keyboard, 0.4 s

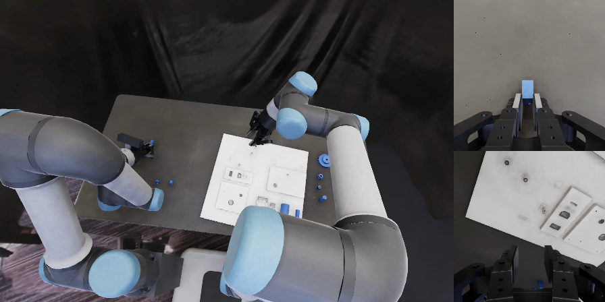R 106 770 429, -41 91 -10, 25 0 -97, 28. L -320 924 470, 25 71 66, 94 0 -35, 11. Camera 951, 2 90 44, 100 -2 0

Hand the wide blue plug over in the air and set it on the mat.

L> z14
